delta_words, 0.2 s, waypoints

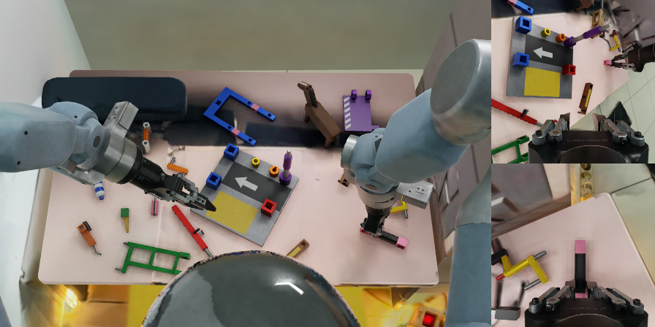R 267 1201 423, 16 98 -7, -42 0 -91, 16. L -73 1052 419, 67 74 -12, 67 -66 -34, 34. Camera 1215, 0 90 43, 100 0 0

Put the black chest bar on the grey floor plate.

R left 1 up 13 near 2 tipaway 0 close 16 L tipaway 0 close 1
